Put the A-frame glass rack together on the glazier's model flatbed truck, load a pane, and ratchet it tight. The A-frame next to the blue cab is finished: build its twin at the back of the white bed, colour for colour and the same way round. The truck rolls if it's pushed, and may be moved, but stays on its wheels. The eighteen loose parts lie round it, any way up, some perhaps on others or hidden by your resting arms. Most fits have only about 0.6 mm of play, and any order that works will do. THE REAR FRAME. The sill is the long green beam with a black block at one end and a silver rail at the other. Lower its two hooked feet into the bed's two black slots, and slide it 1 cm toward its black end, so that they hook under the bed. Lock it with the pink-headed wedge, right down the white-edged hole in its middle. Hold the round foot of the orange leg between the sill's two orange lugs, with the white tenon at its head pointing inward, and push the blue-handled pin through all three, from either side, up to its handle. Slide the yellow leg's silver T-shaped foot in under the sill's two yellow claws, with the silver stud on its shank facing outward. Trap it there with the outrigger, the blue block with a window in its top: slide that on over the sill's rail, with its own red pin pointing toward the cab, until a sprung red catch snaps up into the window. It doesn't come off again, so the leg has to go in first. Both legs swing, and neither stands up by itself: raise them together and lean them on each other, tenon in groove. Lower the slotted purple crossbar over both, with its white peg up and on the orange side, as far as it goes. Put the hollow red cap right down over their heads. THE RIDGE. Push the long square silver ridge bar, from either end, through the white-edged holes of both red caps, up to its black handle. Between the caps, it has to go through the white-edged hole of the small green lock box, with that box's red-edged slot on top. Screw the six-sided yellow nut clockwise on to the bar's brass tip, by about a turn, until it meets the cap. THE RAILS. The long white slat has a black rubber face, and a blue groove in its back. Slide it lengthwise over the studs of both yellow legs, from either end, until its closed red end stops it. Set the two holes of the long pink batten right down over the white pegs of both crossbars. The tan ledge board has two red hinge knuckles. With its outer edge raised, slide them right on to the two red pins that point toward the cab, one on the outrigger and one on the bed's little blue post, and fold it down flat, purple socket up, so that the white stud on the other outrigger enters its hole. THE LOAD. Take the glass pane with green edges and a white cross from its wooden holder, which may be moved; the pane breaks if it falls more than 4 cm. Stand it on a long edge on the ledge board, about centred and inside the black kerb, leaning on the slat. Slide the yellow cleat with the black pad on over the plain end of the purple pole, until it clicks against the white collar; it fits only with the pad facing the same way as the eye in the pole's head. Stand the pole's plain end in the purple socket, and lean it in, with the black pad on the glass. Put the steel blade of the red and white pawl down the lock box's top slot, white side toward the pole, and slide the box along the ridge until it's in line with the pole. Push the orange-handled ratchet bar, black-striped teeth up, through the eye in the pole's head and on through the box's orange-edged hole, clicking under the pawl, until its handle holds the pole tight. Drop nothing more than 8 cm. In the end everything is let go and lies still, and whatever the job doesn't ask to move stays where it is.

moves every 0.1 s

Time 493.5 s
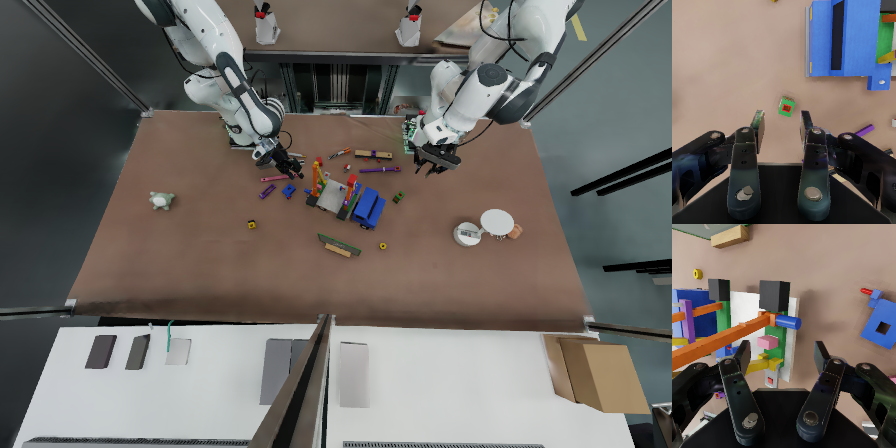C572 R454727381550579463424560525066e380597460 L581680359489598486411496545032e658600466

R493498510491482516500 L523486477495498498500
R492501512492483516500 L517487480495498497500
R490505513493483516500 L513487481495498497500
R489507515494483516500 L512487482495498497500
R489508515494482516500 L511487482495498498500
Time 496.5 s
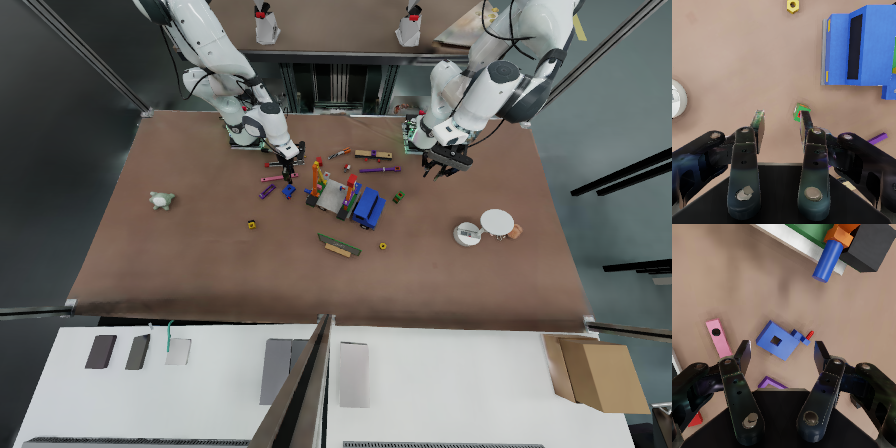C572 R443740388504597475501475403066e379597460 L586677354491598482410500544032e658600466

R497510501502476512500
R498510501503476512500
R498510501503476512500
R499510501504476511500
R499510501504476511500
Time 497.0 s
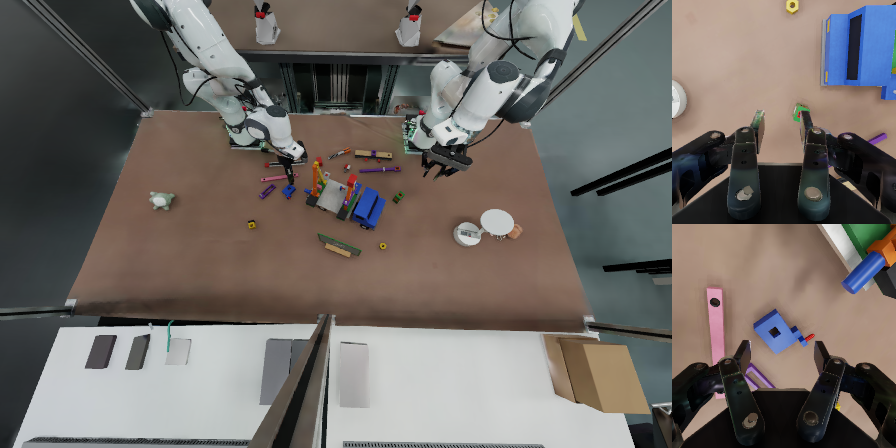C572 R441742388497597477531479407066e379597456 L586677354491598482410500544032e658600466

R499510502504476511500
R500510502504476512500
R500509503505476512500
R501509503505476512500
R501510503505476512500
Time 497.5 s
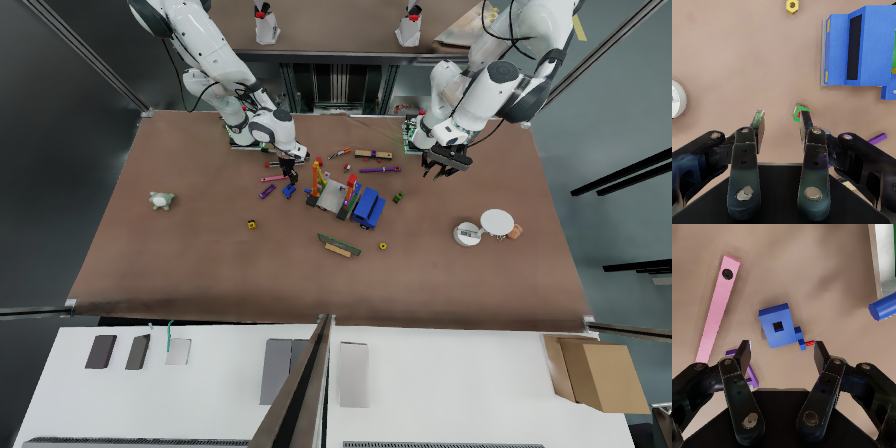C572 R439746388488597478563490423066e380599450 L586677354491598482410500544032e658600466

R500514503505479510500
R499518504505482509500
R499521503504488506500
R499521502503493503500
R500519500503497502500
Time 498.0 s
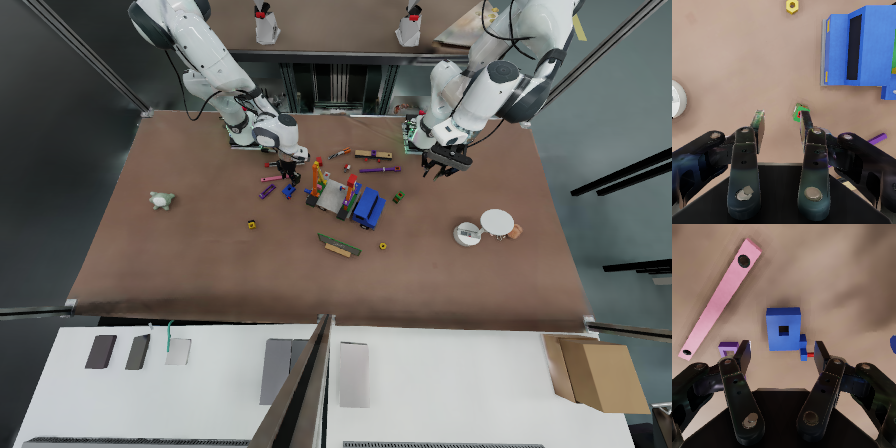C572 R437751388484596479577499436066e380601443 L586677354491598482410500544032e658600466

R500516500
R502512500
R503510501
R503510501
R502510501
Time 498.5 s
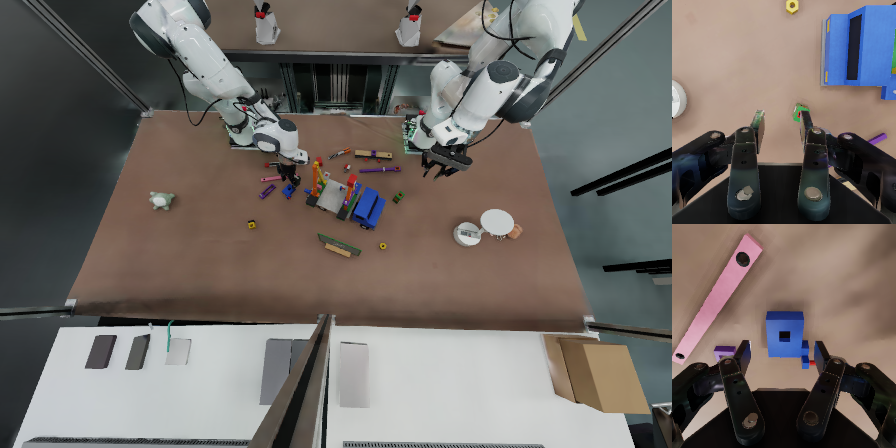C572 R437755387483597480578500437066e380603438 L586677354491598482410500544032e658600466

R502510501
R502508501
R503506502
R504504502
R504502502
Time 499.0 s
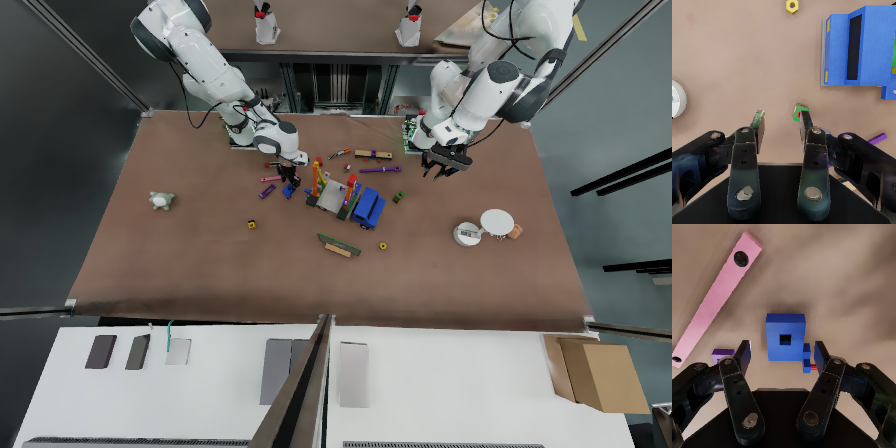C572 R436757387483597481578501437066e380605436 L586677354491598482410500544032e658600466

R504501502
R503501502
R502502502
R501502501
hold
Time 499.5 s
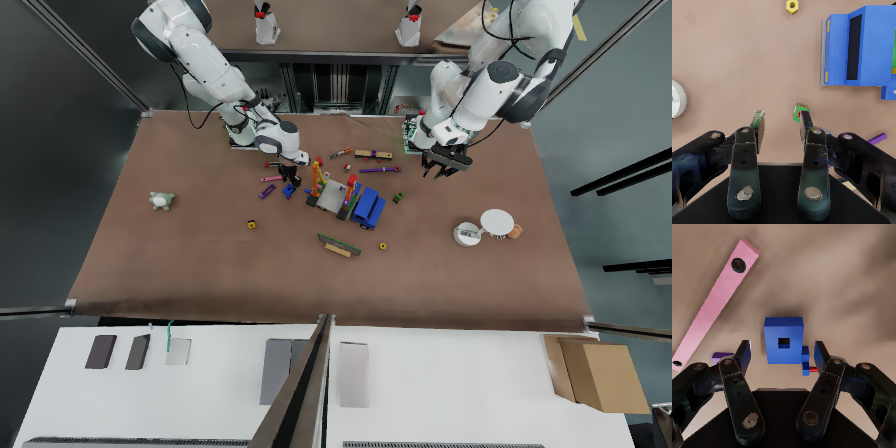C572 R437757388483597480577500436066e381605436 L586677354491598482410500544032e658600466

hold
hold
hold
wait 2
R499505499
R498510498
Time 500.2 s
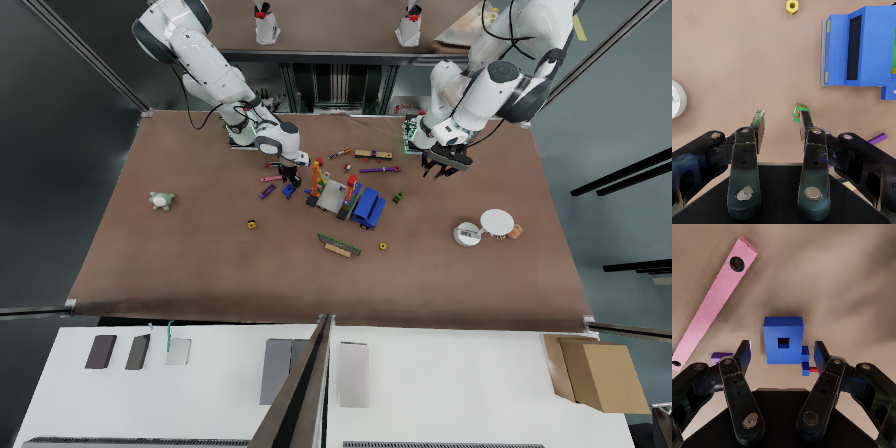C572 R437758387483596480577500436066e381605435 L586677354491598481410500544032e658600466

R498513498
R499514499
R501513499
R502510499
R502508499
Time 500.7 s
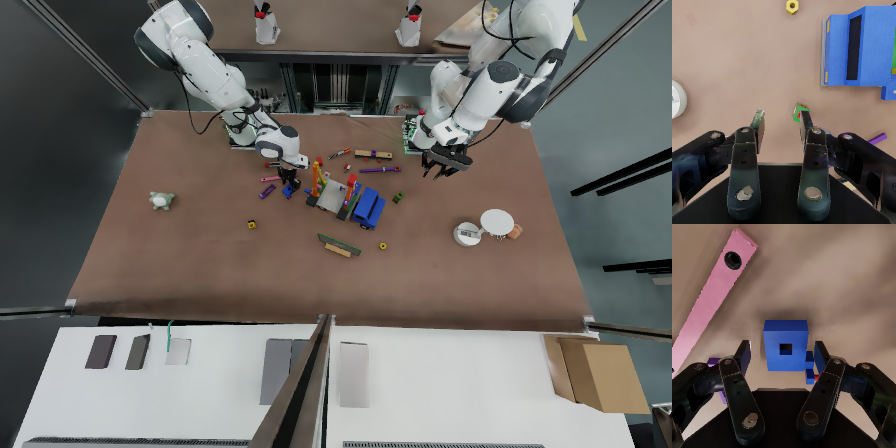C572 R436762386482596480576501436066e381608431 L586677354491598481410500544032e658600466

R502507499
R502506500
R502506500
R503504501
R503503501
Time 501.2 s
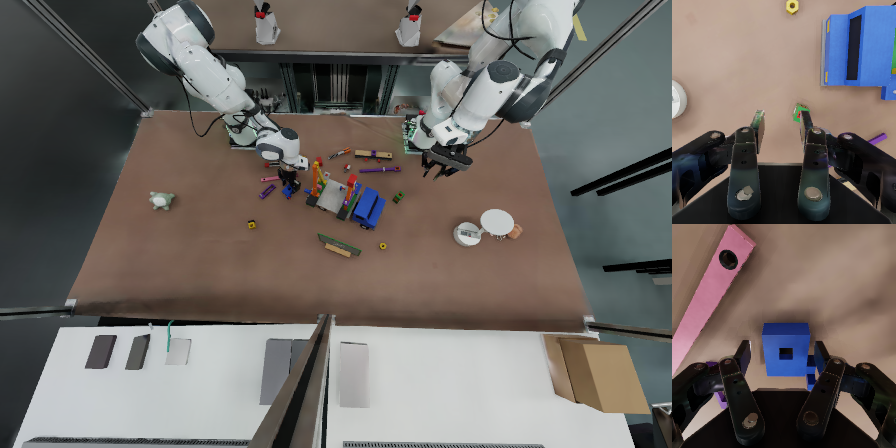C572 R435764386482596480576501436066e382609429 L586677354491598481410500544032e658600466

R503501501
R503500501
R503500501
R503500501
R503500501
R502500501
R501500500
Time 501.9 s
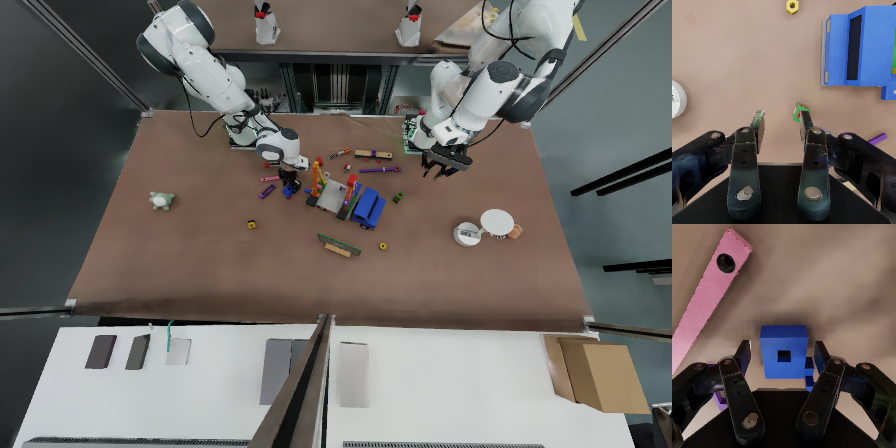C572 R436765386483597480576501436066e382609429 L586677354491598481410500544032e658600466

hold
hold
hold
hold
R500500501500500500460
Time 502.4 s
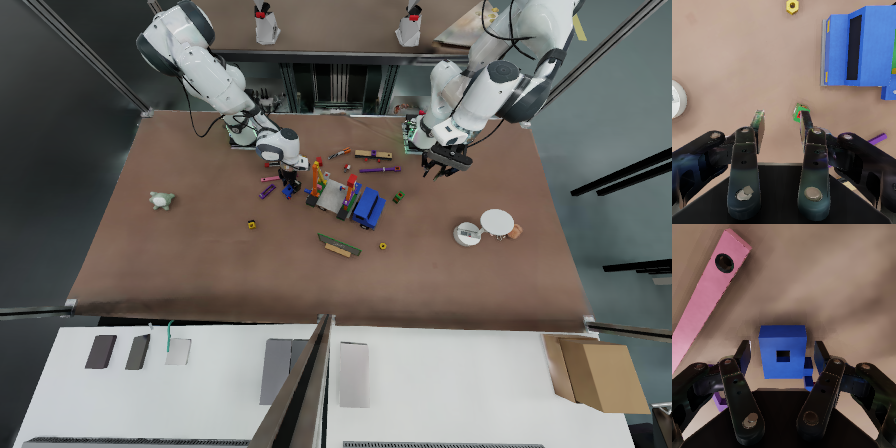C572 R436765386483597480576500436065e382609428 L586677354491598481410500544032e658600466

R500500501500500500460
R500500501500500500460
R500500501500500500460
R499500501500500500460
R499500501500500500460
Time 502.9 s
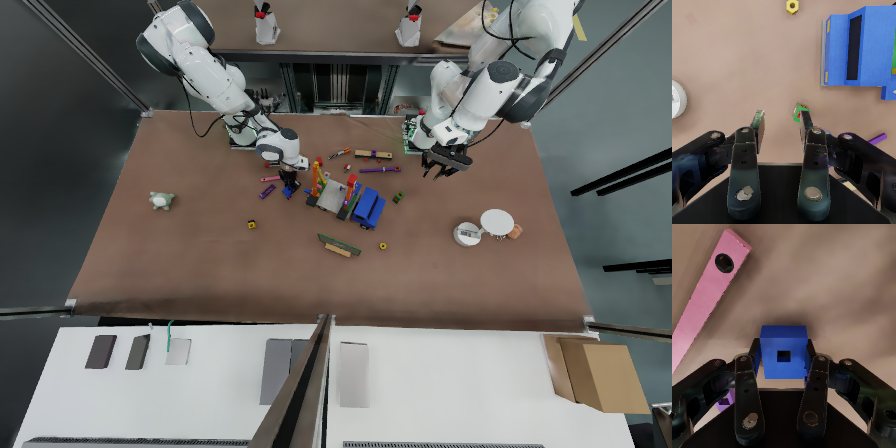C572 R436765386483597480577500436044e382609429 L586677354491598481410500544032e658600466

R499500501500500500460
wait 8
R499488501
R499476501
R501455502
R502435502
R501418502498497501490
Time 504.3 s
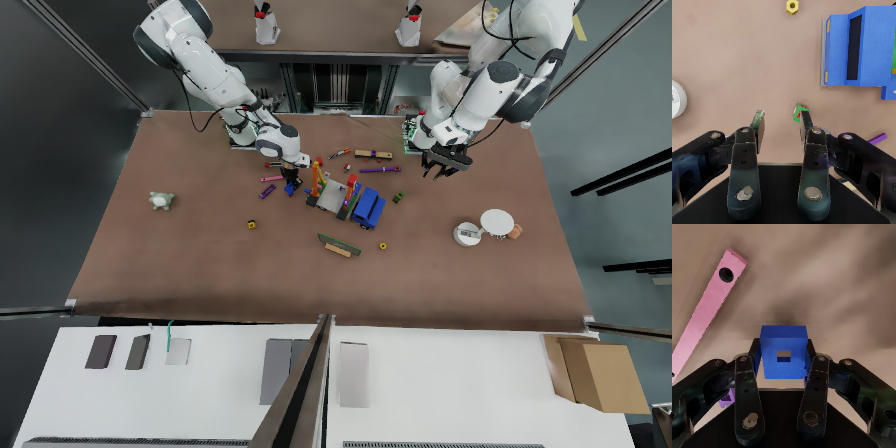C572 R441757387486598484575500434044e381606435 L586677354491598481410500544032e658600466

R497409502496495503490
R489431503495495505490
R489432505495495505490
R491433508497496504490
R498425508499495503490
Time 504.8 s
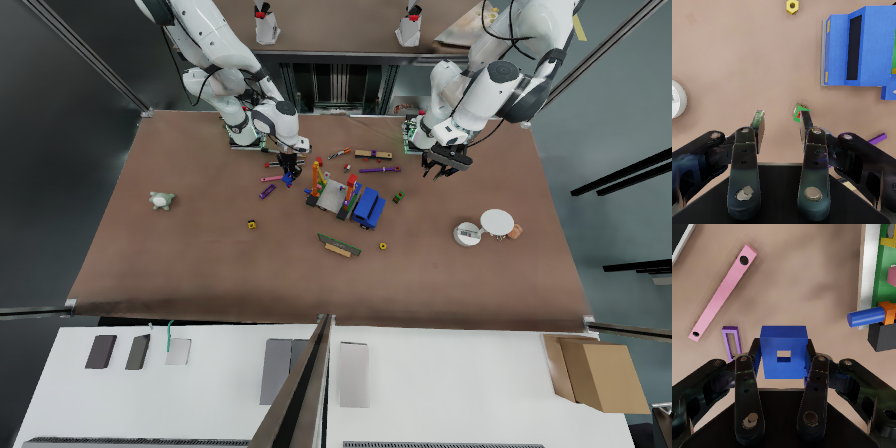C572 R442735388486597481577499437044e380597460 L586677354491598481410500544032e658600466

R503417509499494503490
R508412510499494503490
R512410511499494501490
R521415516501494500490
R528421521502494500490
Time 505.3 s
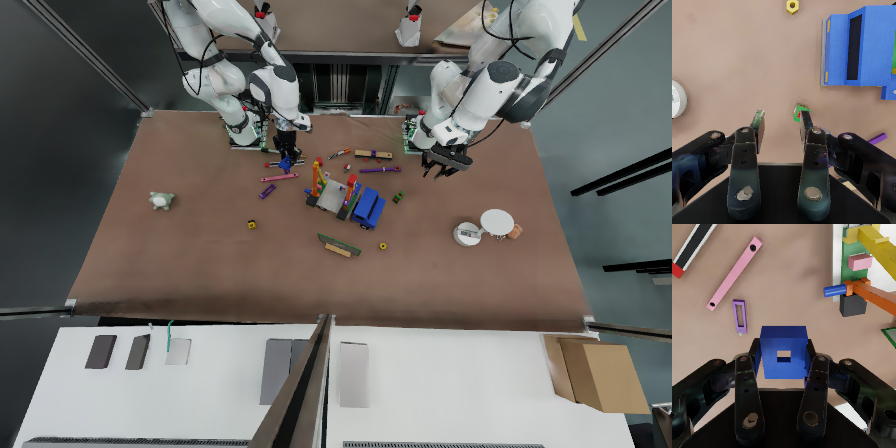C572 R446704389484596476580499440044e377596483 L586677354491598482410500544032e658600466

R535440526503494500490
R540456529504494499490
R543470531505494499490
R532481526505496500490
R536489527506497500490
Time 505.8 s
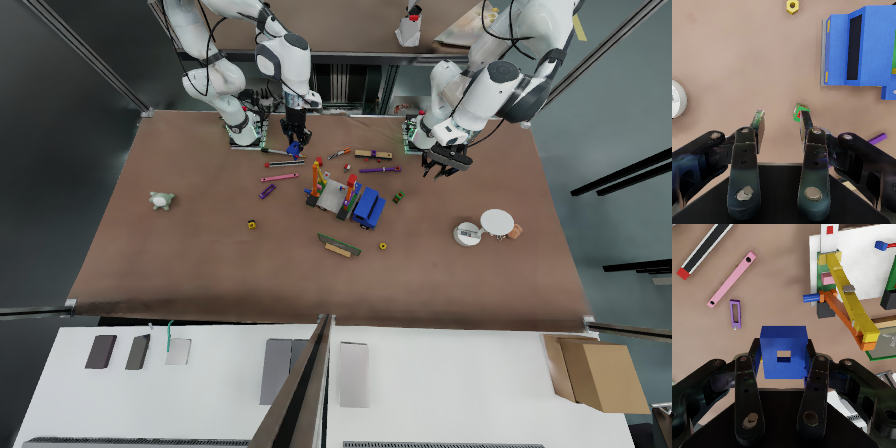C572 R458690396485595473583498445044e376597487 L586677354491598482410500544032e658600466

R541495528506498499490
R548498530507497499490
R540499524507498500490
R539503523506497501490
R540507521505497501490
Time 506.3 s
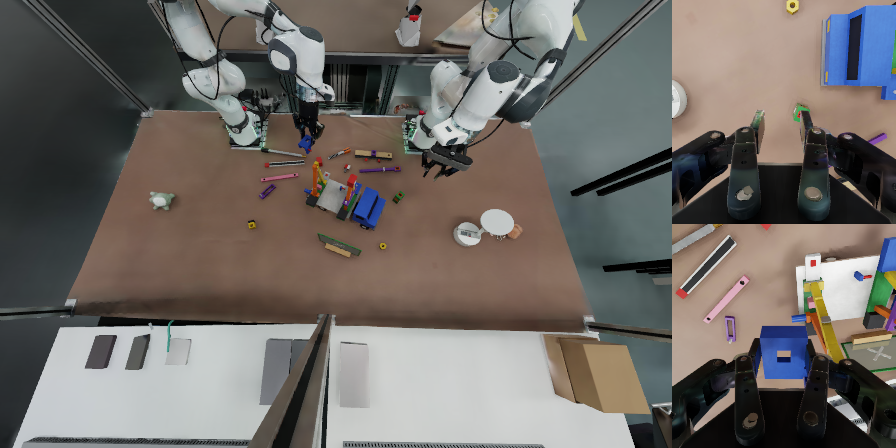C572 R470690404487596474584497446044e379596482 L586677354491598482410500544032e658600466

R544512524505497501490
R536509520505497501490
R533516518505497501490
R530523515505497501490
R531531516504497501490
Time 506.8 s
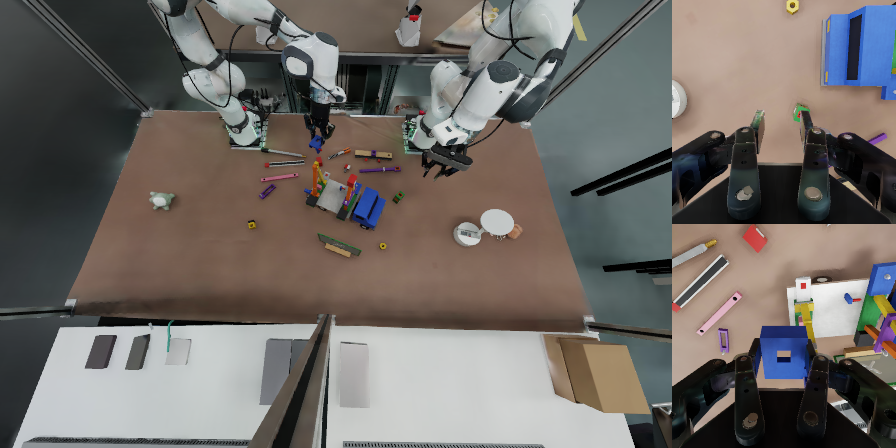C572 R480697409486596474586498448044e383597470 L586677354491598482410500544032e658600466

R528525515505497500490
R525526513505497499490
R522526510505497499490
R520528508504497500490
R519531510503497500490
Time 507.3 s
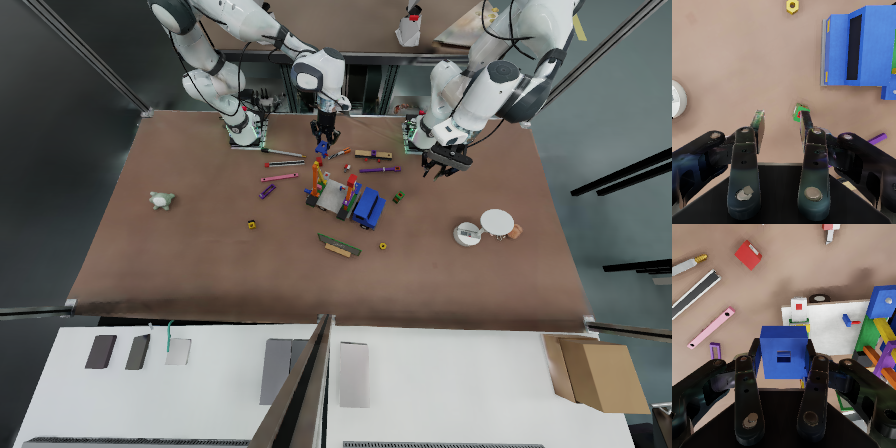C572 R485708411487596475587499450044e386598459 L586677354491598482410500544032e658600466

R518534510503497500490
R518535509503497499490
R516536508503497500490
R515536507503497500490
R514536507503497500490
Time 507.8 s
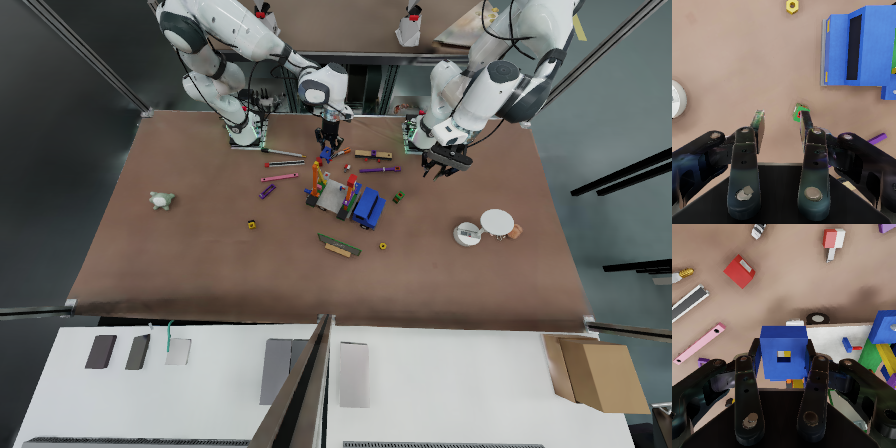C572 R489722414487596475588499453044e391603448 L586677354491598482410500544032e658600466

R514535507503498500490
R514534506502498500490
R514533505
R515533504502498500490
R515531503
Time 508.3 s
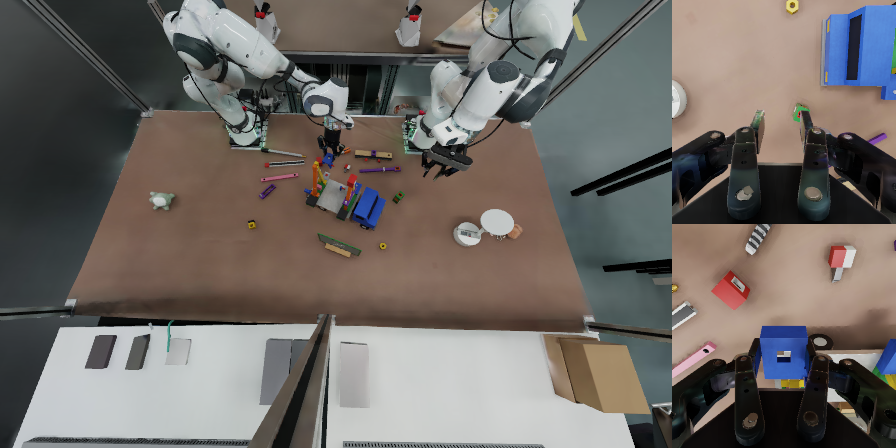C572 R491736416488596475589500455044e397609439 L586677354491598482410500544032e658600466

R515527501
R514517499
R512513497
R511509495
R510508494
